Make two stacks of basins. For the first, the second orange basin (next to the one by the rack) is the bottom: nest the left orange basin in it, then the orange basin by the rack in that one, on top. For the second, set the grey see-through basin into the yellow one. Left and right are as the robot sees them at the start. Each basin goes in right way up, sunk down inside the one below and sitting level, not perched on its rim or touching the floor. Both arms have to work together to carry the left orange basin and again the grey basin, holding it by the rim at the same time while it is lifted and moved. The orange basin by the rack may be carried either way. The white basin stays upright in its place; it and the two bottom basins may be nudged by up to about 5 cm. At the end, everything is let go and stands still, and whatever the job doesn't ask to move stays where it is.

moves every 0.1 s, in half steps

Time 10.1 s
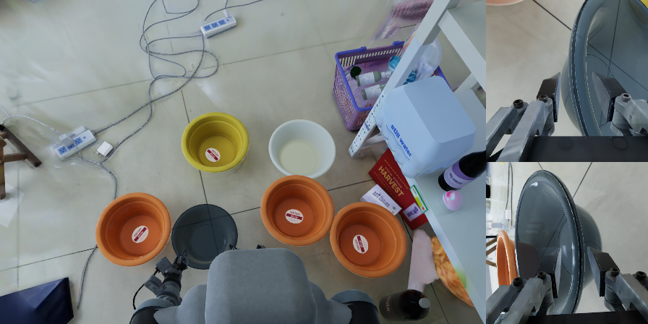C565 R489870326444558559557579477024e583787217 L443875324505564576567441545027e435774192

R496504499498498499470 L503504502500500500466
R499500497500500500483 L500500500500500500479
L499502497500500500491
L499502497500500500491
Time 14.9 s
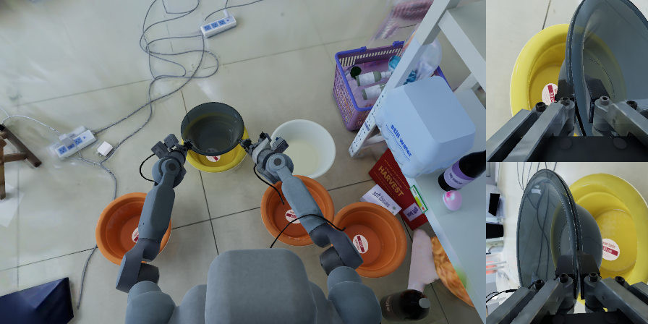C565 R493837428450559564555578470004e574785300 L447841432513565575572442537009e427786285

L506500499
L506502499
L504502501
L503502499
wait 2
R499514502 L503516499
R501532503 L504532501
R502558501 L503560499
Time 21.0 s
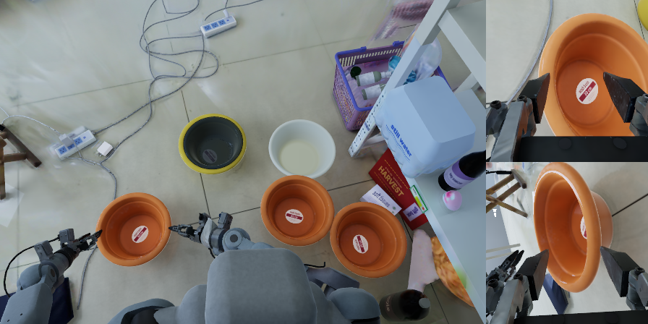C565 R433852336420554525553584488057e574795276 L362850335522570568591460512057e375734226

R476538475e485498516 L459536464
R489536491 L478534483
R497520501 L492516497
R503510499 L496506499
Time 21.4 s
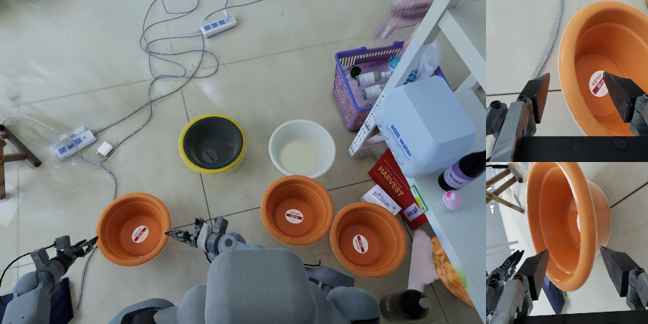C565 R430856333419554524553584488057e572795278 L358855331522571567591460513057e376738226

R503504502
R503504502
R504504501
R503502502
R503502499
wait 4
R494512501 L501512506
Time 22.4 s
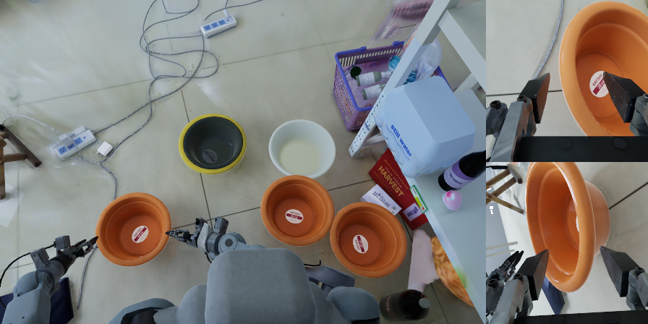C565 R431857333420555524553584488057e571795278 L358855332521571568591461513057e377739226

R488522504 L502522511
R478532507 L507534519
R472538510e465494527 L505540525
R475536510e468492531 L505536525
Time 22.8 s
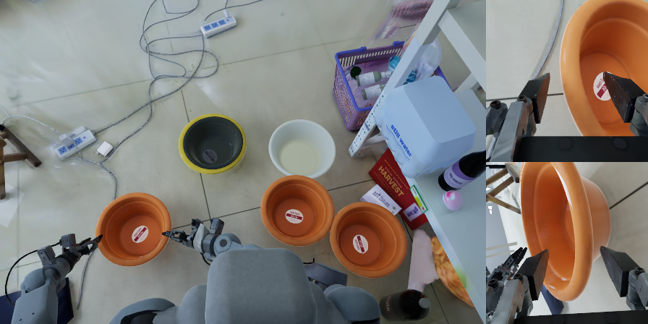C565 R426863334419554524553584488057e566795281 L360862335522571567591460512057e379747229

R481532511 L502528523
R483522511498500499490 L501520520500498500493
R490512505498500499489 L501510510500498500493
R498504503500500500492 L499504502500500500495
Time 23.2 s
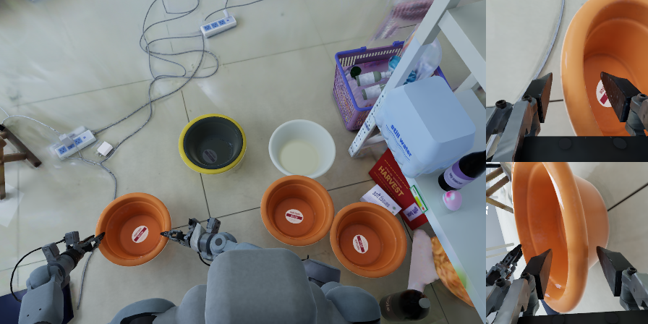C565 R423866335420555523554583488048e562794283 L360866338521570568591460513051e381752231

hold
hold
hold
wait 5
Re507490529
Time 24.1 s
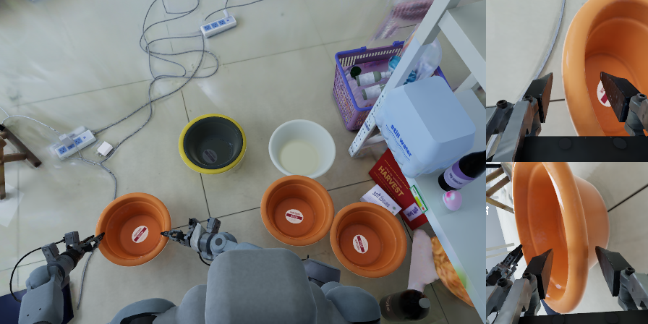C565 R423866336420555524553584487047e562794284 L360866338521571568591460513051e381752231

Re513478556
Re511470567
Re507466569
R504504501e505470558
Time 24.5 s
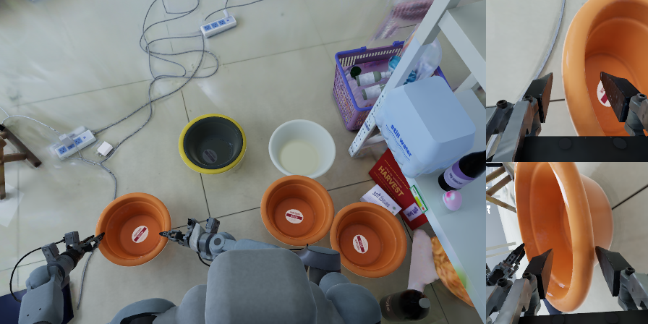C565 R422866335419554523553584488047e564790294 L360866338521571568591460513051e381752231

R508506503
R508506503
R505504503
R503502502
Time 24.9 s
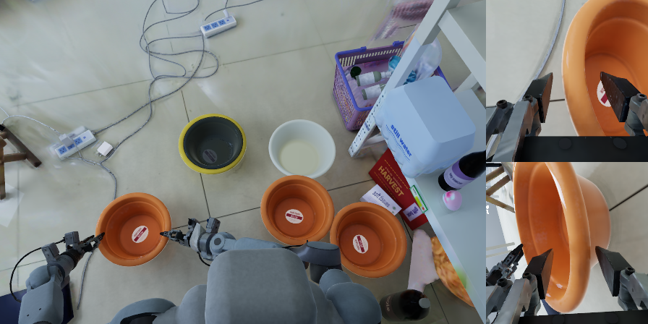C565 R423866336420555523553584488047e564788296 L360866338521571568591460513051e381752231

R503502502
hold
hold
hold
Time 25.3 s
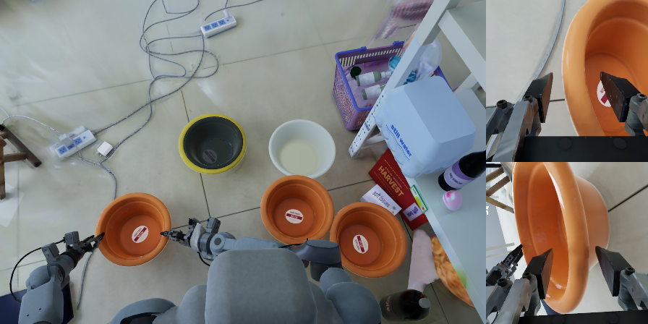C565 R423866336420555523554584488047e564787298 L360866338521571568591460513051e381752231

R497504501 L501504503
R493506503 L501506506
R489510502500500500492 L502510508500500500494
R486512503500498500492 L502514511498500499494
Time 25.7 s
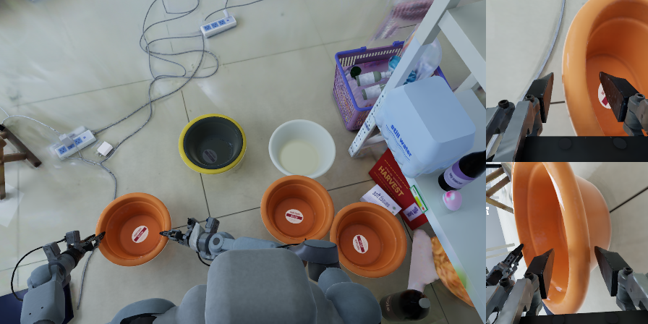C565 R421867336420555523553584488043e562787298 L360868339522571568591460512048e381753232

R493510500500498500460 L503510507498500499460
R499504502501500498460 L499502502500498500460
R500502500501500498471 L498500499500500500466
R503504499498500499484 L498500499499500502478
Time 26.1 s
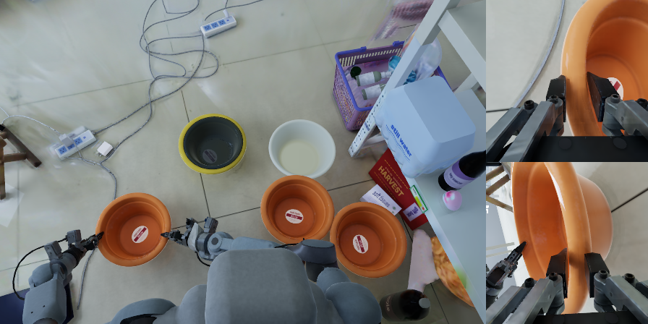C565 R420868336419554523553584489016e561787298 L361868340522571568591460513022e382755233

R503504502498500499485 L498500499499500502478
R503504502498500499485 L498500499500500500478
R502504501
R503504502
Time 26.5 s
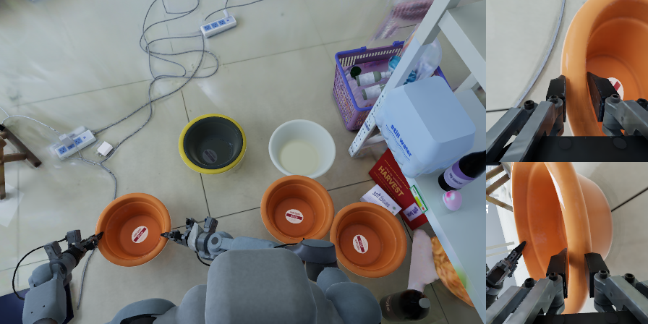C565 R420868336419554523553584488016e561787298 L361868340522571567591460513022e382754233

R503504502
R503504502
R503504502
R503504502
R503504502
R503502502
R503502502
R503502502
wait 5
R504486501 L500482500
R504468501 L502466501
R511438502502504501490 L509438508502502501490
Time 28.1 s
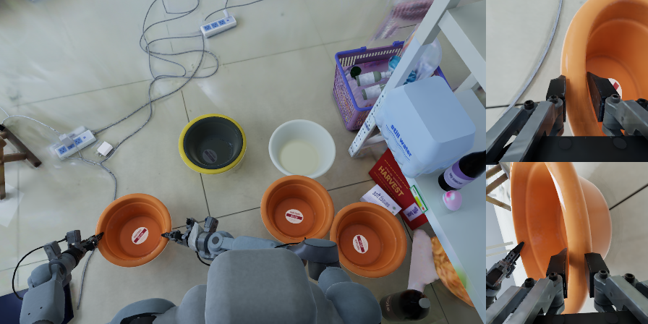C565 R422865335420556523555583487016e564787299 L362865339522571567590459513022e380750231

R516416505503506502490 L515418514501504503490
R541404503502508504490 L541408522501510503490
R564398501502512504490 L567404529502514501490
R588412498502516501490 L592420534501516503490
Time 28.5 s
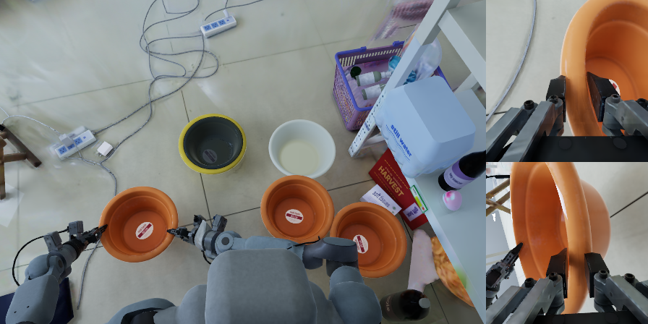C565 R432848336422556529554583484016e579785298 L373847343527571566591459507022e375736229

R600424496501518503490 L605434540501520503490e492468497
R607442494501520503490 L617452541502522501490e499498502
R608452496502522504490 L618462546502520501490
R609464495502522504490 L621474546501520503490
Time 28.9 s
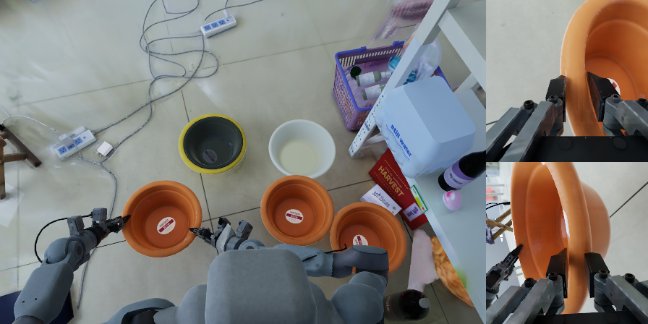C565 R452841335427556538552583477016e597782293 L394840350535571561591459495022e374734230

R606468495502520504490 L621476548502520501490
R606472495501520503490 L621480548502520501490
R605474497501522503490 L623482549503520502490
R602476497502522504490 L623484549503520502490
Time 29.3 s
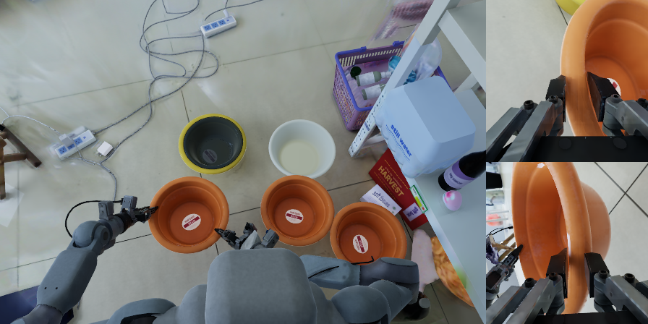C565 R478838335434556550547583469016e616774282 L423837359545571554589460480022e377745237

R600478496502520504490 L622484547502520501490
R599480498502520504490 L622486547503520499490e520552561
R598480500501520503490 L624486548504520501490e521546571
R595484498501520503490 L624490545503522502490
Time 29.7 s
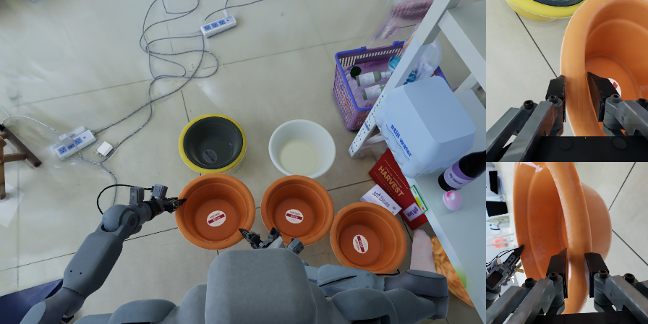C565 R500836335442556560542583462016e628764272 L449836366552571547585460466023e382757249

R595484498502520501490e545456439 L625488546502522501490
R592486498502520501490e541456438 L625490543500520500490
R594486499502520504490 L626490542503518499490e529518595
R591488500502520504490 L626492542503520499490
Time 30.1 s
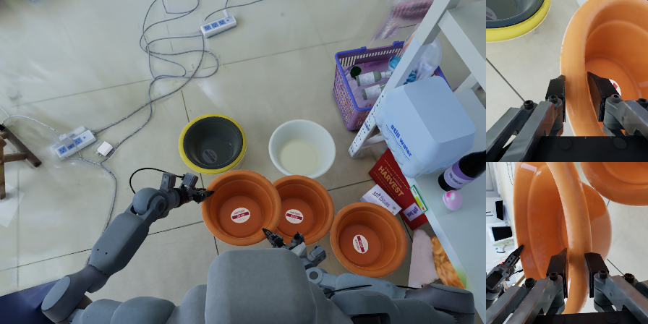C565 R519836335451556567536583457016e636755262 L472835373558571541580460456023e388765263

R590488501501520503490 L625496539502520501490
R587490502501518503490 L623496538501520503490e541496608
R587490502503518502490 L623496538502520501490e548490610
R586490504503518502490e519454472 L625498536502520501490
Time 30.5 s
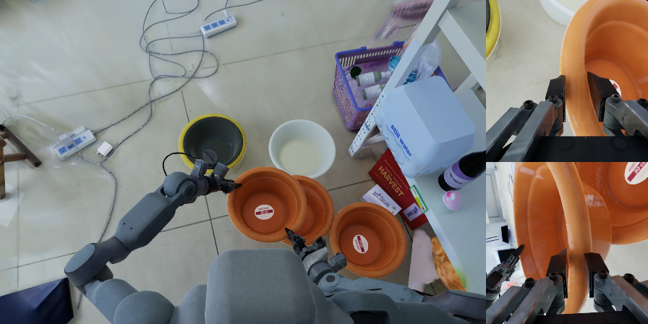C565 R542836336462556574529583452016e643743257 L502834381564571531572460443023e400766287

R586492504502518501490e518456473 L624502533500520500490
R580492505502518501490 L617500533500518500490e573488593
R573492505503516502490 L609500531499516502490e573480589
R559492505503514502490 L589500525501514503490
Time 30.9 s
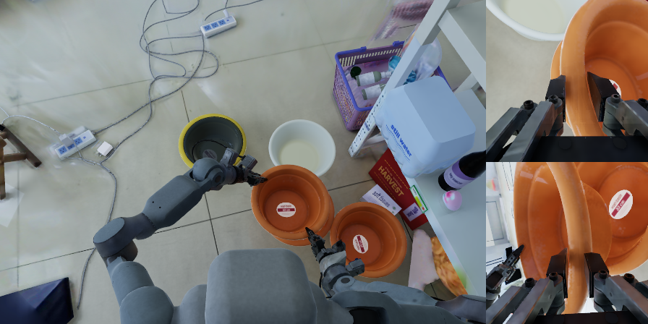C565 R560836337472556578523583449016e645734254 L526835387567571523564460434023e414765305

R544492505502510501490 L572500521500512500490
R527492503501506503490 L548502515500508500490
R515492503502504504490 L534500510e522470536
R502494501e499502487 L514500504e505472525
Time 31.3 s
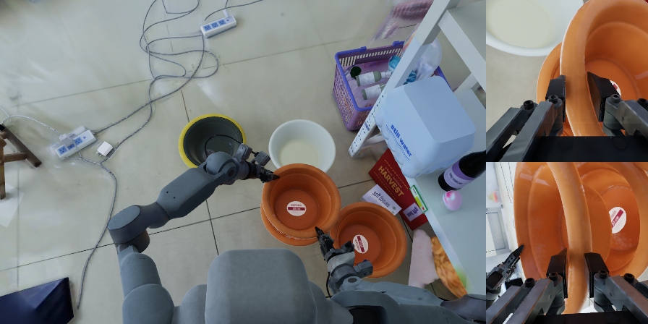C565 R567836338476556579520583448016e646731254 L536835390568570519561460432023e422762312

R493492500e499506487
R488492500
R488492500
R490492501
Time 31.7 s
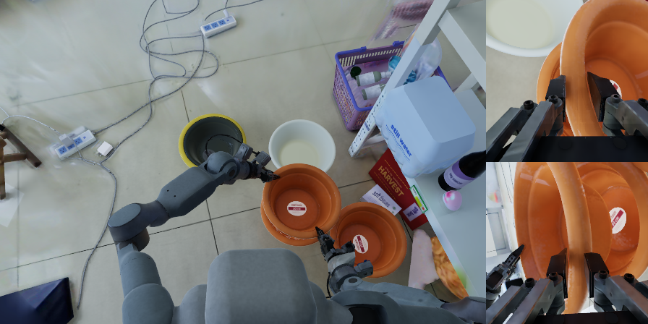C565 R567836337476556579520583448016e646731252 L536835389568571519561460431023e422761313

R490490501
R490492501
R490494501
R494496501
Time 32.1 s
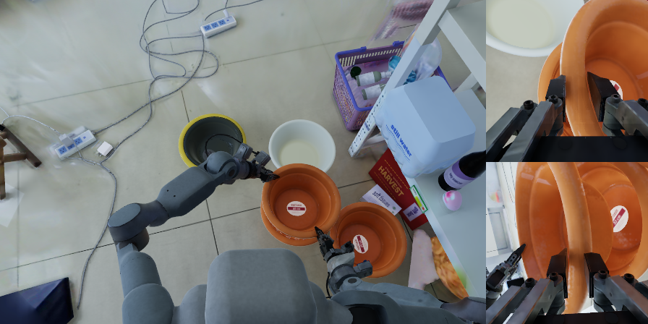C565 R566835337476555580519583448016e646731252 L536835390568571520561460431023e422760313

R497496501
hold
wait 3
R500512500 L503512499
R502526501 L504524501
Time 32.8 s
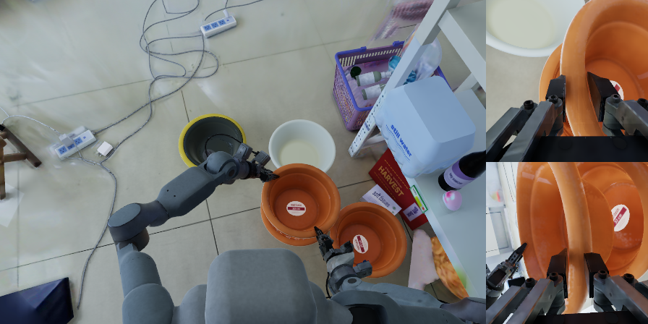C565 R566836338475555580519584449016e646733252 L536836390568571520561461431023e422760313

R504546501 L506546499e516492515
R506558502 L506558499e522492517
R504568501 L504568498
R506572502e477558473 L506570499
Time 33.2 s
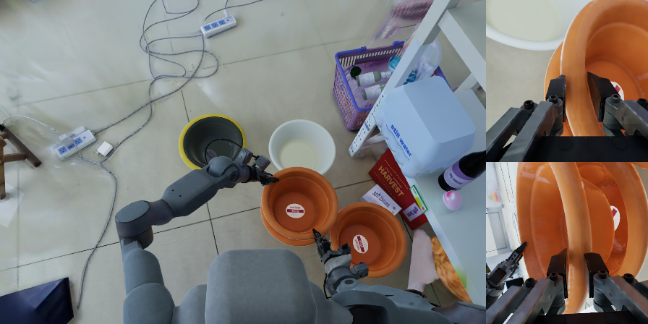C565 R566847338475555580519584449016e643741249 L536847391568571520561461431022e426761315

R507564500e477552473 L505566496
R508556498 L505556496
R507544500 L502544497
R506538502 L502538497e522502507
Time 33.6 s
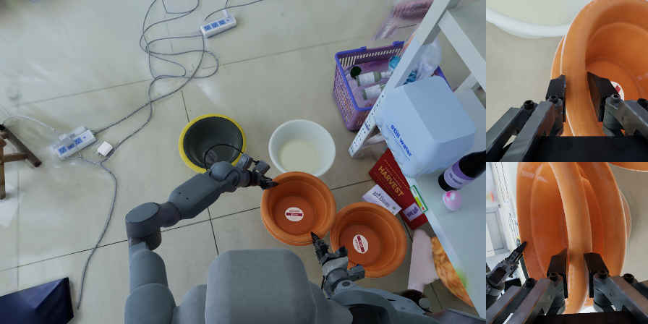C565 R566857338475555580519584448016e639749246 L537857391568571520561461431022e431764315

R506530502 L502530497e518498509
R506524502 L502524497
R504510505499500497514 L502512497500502500514
R503500507499500497513 L504504493498502499513
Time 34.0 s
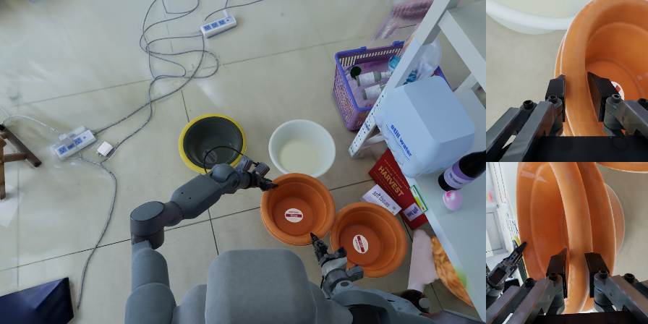C565 R567860338475555580519583448020e638752246 L537861391568571520561461431027e433763316

R502498504501500498511 L504500493498502499511
R502500501 L504500498
hold
L504500498
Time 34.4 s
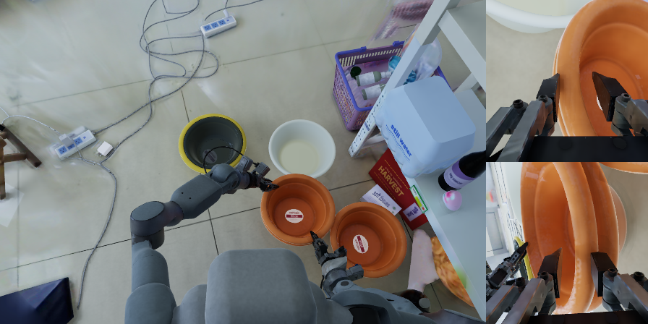C565 R567860338475555580519584449027e638751246 L537861390568571519560460431034e433763316

L504500498
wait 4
R506488487 L500496500
R513478473 L499490502
R520470455498490489500 L494480506
R523466450497478479500 L488476511
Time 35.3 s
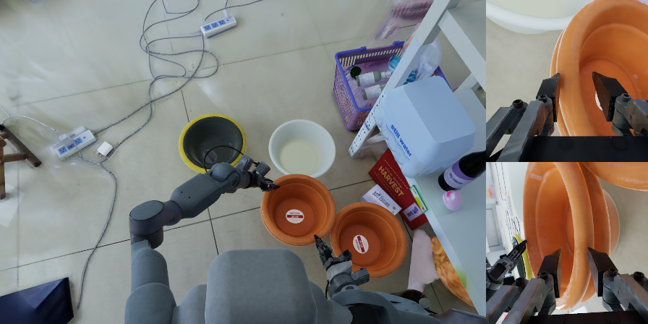C565 R570856333475556579527582450027e642743247 L537859390568571518560460431034e433762317

R525470452493464467507 L485468519
R525476454491456458507 L483464522
R526476464492452454513 L479464525
R524478468492452454510 L476466525
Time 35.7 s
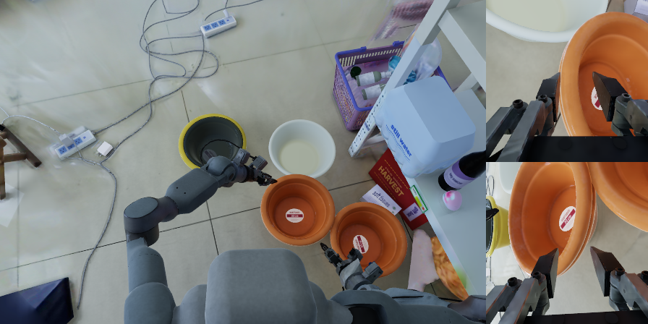C565 R576852324471567568562568459036e647726254 L534853393568571518560460431034e430759318

R524480470494452455514 L476468525e486470515
R524482470494452455510 L477470528e487468516
R528484473492452454514 L471476529
R525484476492452454510 L469478530
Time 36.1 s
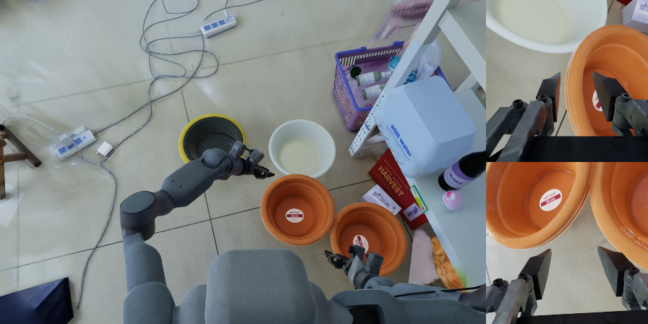C565 R584849317475582552593535489054e648711259 L530846398569570518559460430034e428754321

R526482481494452455506 L466480530
R526482481494452455500 L468480531
R529484481495452453500 L465484532
R528486480495452453500 L464484534e498472513
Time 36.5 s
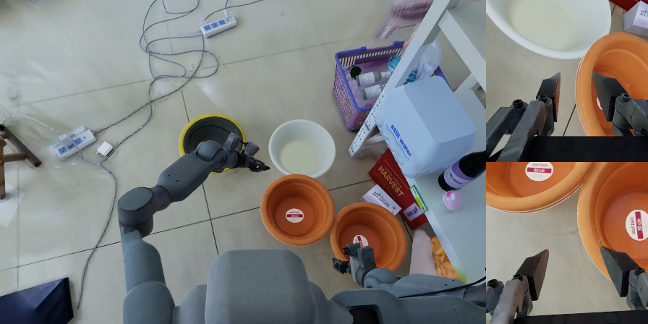C565 R591846312489591541597501524057e648704261 L525842403569570518559459431034e428751322

R529490478494452455500 L464486534e500470514
R530494479494452455500 L464486534
R534504477494454455500 L468486534
R533512476494454455500 L469488532
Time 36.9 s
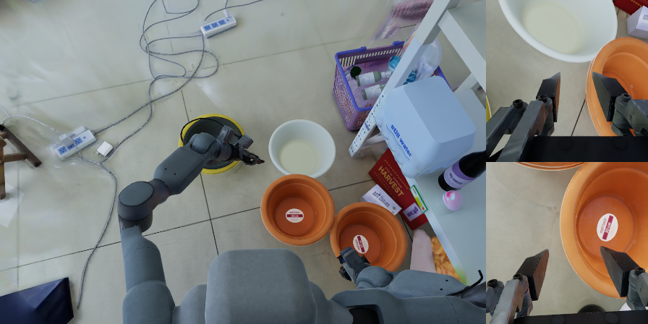C565 R598846309505593536581475553057e648705261 L520839409569570518559459431034e428746324

R526524481494460462500 L471490529
R518532488495468471500 L472492525
R515534495498482482500 L481496518
R510532495497492491500 L486498515
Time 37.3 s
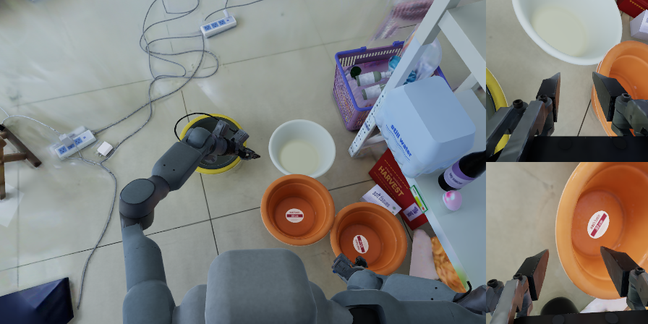C565 R603852307517592536558461572057e648716258 L516837413569570519560460431034e429745326

R508518495 L491500506
R506506499 L492500505e499490504
L493502503e498490503
L493502503
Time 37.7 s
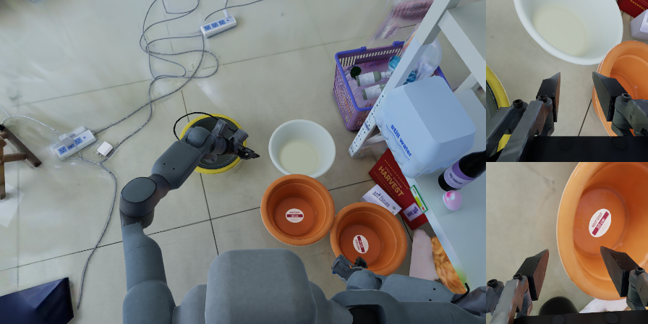C565 R604853306518592536557461572057e648719257 L515837413569570518560460431034e430744326

L498502503
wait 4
R501514503
R504528505
R509544508
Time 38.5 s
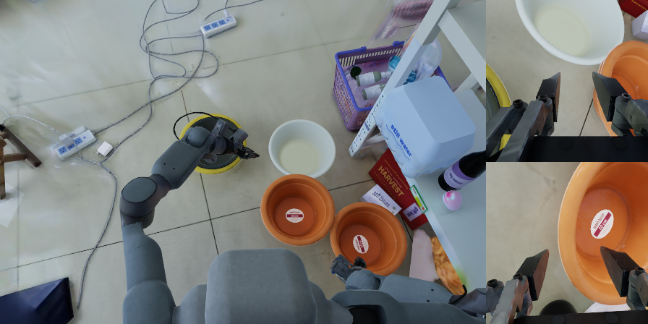C565 R604857307518592536556461573057e648723256 L515837414568570519560460431034e430744326

R511554512
R512552510501502498494
R514544512501502498494
R509534508500500500489e495522508
